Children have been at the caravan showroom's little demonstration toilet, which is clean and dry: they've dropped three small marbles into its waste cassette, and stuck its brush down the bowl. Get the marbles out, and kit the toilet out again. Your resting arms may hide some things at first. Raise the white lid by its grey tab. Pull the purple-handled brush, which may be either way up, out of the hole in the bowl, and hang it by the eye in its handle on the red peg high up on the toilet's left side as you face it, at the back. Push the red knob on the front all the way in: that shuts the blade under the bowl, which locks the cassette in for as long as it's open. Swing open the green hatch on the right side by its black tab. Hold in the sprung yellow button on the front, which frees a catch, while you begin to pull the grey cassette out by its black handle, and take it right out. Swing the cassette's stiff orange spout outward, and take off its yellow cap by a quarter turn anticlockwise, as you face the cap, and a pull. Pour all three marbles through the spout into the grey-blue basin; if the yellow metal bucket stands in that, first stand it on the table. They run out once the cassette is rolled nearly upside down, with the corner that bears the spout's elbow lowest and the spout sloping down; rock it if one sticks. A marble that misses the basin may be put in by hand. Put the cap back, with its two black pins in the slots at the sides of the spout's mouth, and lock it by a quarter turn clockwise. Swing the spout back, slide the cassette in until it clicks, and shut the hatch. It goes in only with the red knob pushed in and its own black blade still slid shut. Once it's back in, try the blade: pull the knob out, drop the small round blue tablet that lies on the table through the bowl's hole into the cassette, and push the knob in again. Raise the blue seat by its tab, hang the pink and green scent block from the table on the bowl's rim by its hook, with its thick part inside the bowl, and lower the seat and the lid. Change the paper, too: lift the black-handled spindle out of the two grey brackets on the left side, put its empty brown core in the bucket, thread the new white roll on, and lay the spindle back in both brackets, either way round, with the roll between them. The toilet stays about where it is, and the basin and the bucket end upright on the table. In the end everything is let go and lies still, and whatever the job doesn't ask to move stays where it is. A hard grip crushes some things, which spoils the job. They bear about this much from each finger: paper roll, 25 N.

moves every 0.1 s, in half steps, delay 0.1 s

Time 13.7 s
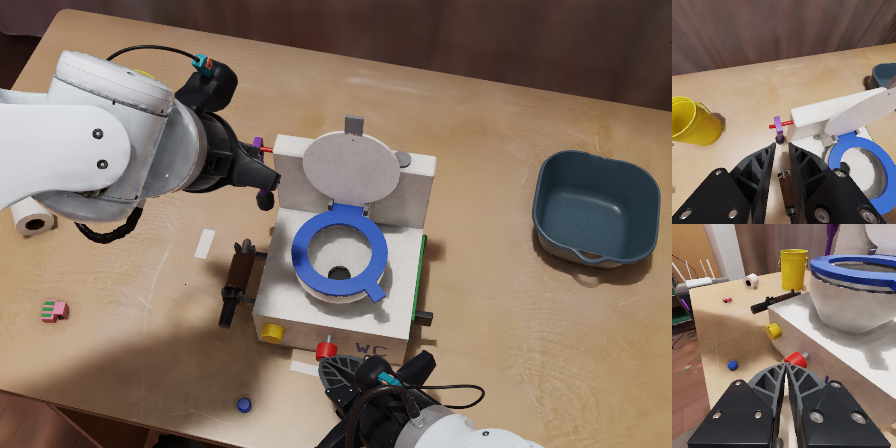C558 R497685321443550565575501566000e587626227 L475649359530580552587500451015e384580300

R503494495502500500514 L473580369520568480494e401546364
R502492477502500500505 L481592360521558476500e428538378
R547470457491482488506 L497610358520534472500e459532422
R586452441478464477500 L507618368517512471500e492534477
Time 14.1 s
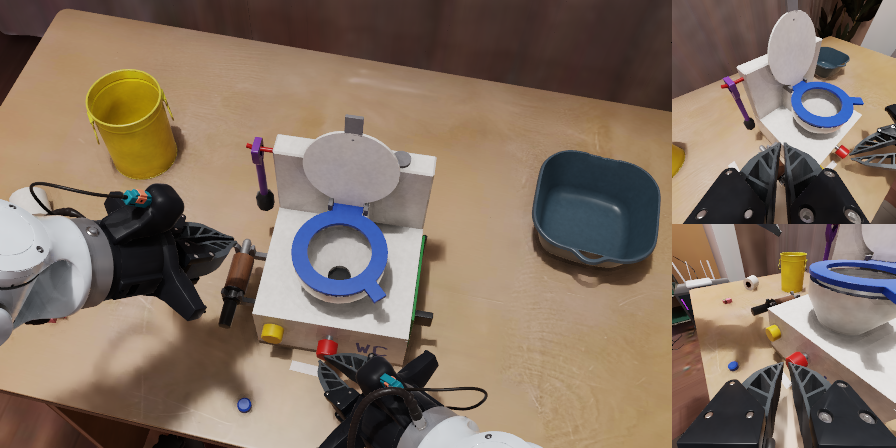C558 R498684318441552562573501569005e589624227 L472660339562563548560502420006e368589280

R622438485478454462516 L521620398513480472495
R615446514479446458514 L527612437516454473495
R580458531489468472508 L521576451505472486500
R562480571493470471509 L511540464495494497500e522538515
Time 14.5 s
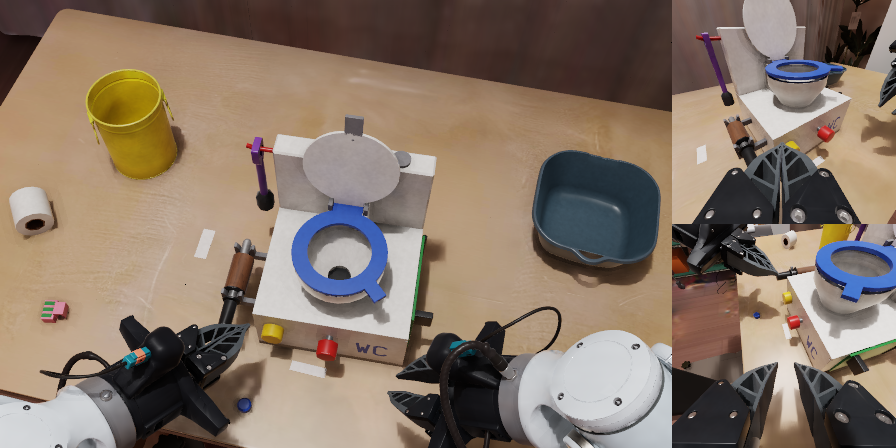C558 R518676312441575530546501589019e596609230 L476679325563542565572501430000e373600286

R560500596485452458508 L502508491
R546498606494462467505e454508636
R524500587498476478500e457502598
R508504541498490490500
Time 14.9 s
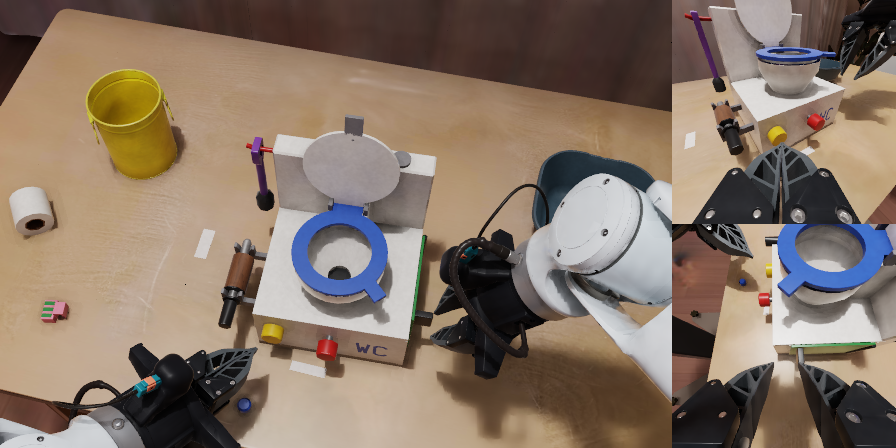C558 R528676328455589510520500598027e590609250 L477682322562543566573499431000e376605288

R503496518
hold
hold
hold
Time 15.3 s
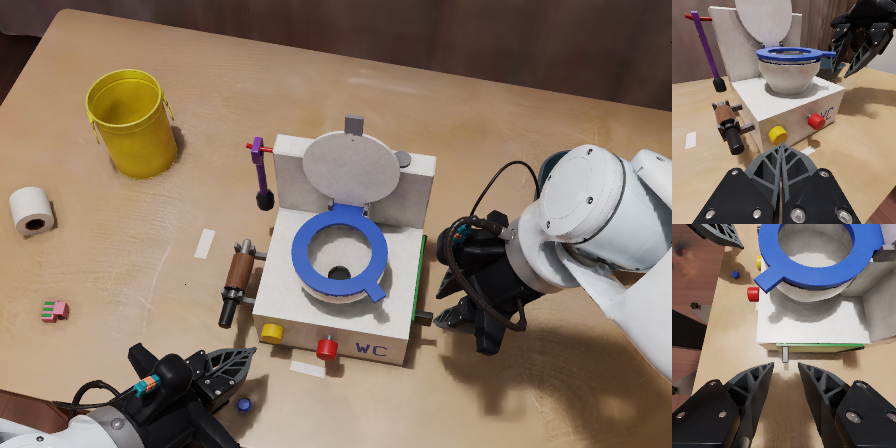C558 R529676332457590508518500598027e587609256 L477682322562543566573500431000e376604287

R492514502
R484530502
R477538500
R479542497
R487526499500502500479
